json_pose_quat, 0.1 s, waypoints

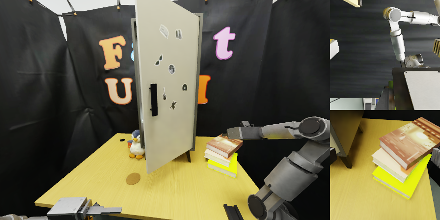R 615 -341 333, 87 -1 -50, -1 -100 0, 92. L 359 147 175, 4 -100 -1, 0 -1 100, 92. Base. Head 0 13. Camera 123 -1 589, 97 1 -24, 0 -100 -1
{"right": {"position": [0.615, -0.341, 0.333], "rotation": [0.004, 0.866, -0.005, 0.501], "gripper": 0.092}, "left": {"position": [0.359, 0.147, 0.175], "rotation": [0.705, 0.709, 0.014, 0.013], "gripper": 0.092}, "base": [0.000, 0.000, 0.000], "head": [0.000, 0.234]}

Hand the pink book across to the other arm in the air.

{"right": {"position": [0.615, -0.342, 0.334], "rotation": [0.006, 0.864, -0.008, 0.504]}, "left": {"position": [0.360, 0.147, 0.175], "rotation": [0.700, 0.714, 0.010, 0.016]}, "base": [0.011, -0.009, 0.006]}
